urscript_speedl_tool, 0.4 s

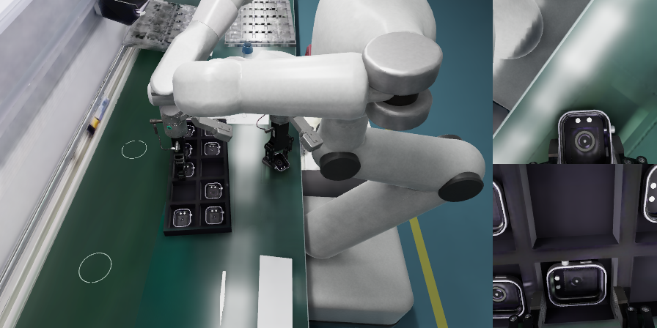R -179 775 648, -1 100 0, 7 0 -100, 60. L 94 791 687, 2 98 -17, -80 -9 -59, 44. Camera 818, 0 77 64, 100 0 0

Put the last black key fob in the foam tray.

speedl(in_tool([0.000, 0.000, -0.051, 0.00, 0.00, -0.01]), a=5) # right
rq_move(38) # right
speedl(in_tool([-0.009, 0.003, -0.089, 0.00, 0.00, 0.00]), a=5) # left
rq_move(152) # left
